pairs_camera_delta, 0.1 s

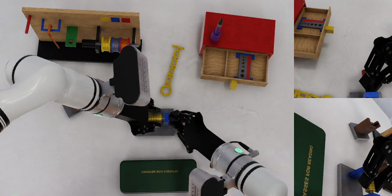R 62 45 884, -55 -43 72, 0 -85 -52, 16. L 15 40 882, 55 22 81, 1 96 -27, 25. Camera 916, 0 -26 -96

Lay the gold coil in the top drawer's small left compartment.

R: position x=+0 y=+0 z=+0 grip=-7 | L: position x=+2 y=+2 z=+3 rotation rx=+0.0 ry=+0.1 rz=+0.2 grip=+1
